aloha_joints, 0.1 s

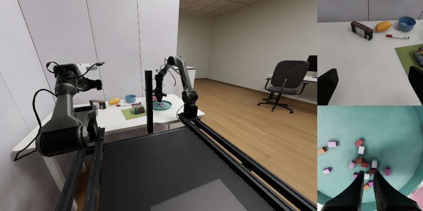R joints 12 118 -75 -3 50 -103, 367 -232 39, -3 -1 -100, 89 45 -3, 13. L joints 2 3 -29 -5 63 3, 111 288 272, 86 -9 -51, -7 -100 5, 100. Camera -613 165 442, 85 -34 -39, -37 -93 0
[0.036, 0.051, -0.509, -0.093, 1.101, 0.050, 1.00, 0.209, 2.068, -1.304, -0.046, 0.878, -1.803, 0.13]

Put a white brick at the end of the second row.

[0.036, 0.051, -0.509, -0.093, 1.101, 0.050, 1.00, 0.241, 2.074, -1.302, -0.039, 0.870, -1.835, 0.12]
